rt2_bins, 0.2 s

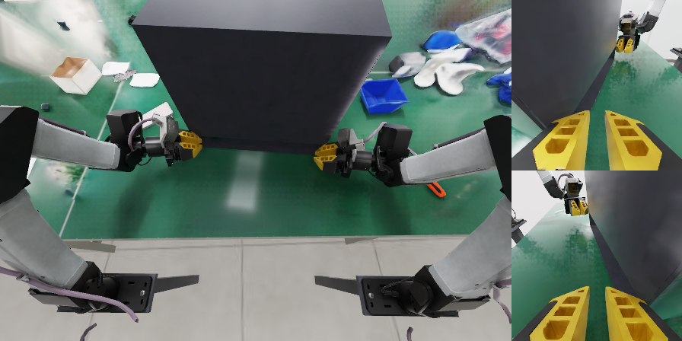R 351 -180 51, 25 94 -23, 96 -27 -5, 16. L 381 175 68, 22 -95 -20, -97 -23 1, 16. Camera 53 -1 563, 44 1 -90, 1 -100 -1

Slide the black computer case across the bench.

0 136 126 130 124 122 121 212 132 130 130 131 120 134 212
